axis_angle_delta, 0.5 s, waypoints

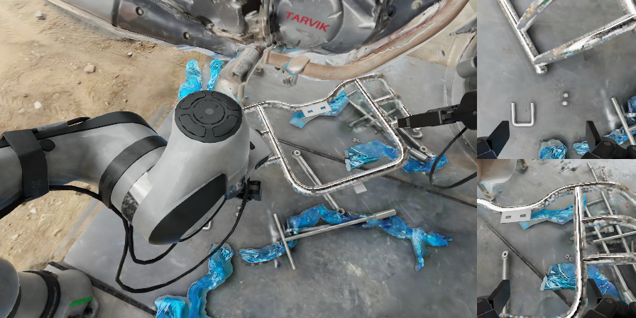R 484 -391 220, 39 38 -84, 45 -88 -18, 89. L 269 19 145, 11 0 -99, -2 -100 -1, 90. Camera 76 -34 697, 47 6 -88, 13 -99 0

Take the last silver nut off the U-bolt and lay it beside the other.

right position: 0.0 0.0 0.0; rotation: -0.09 -0.05 -0.99 0.1; gripper: 8.9
left position: -0.3 -0.1 -0.2; rotation: -0.25 0.90 0.35 0.9
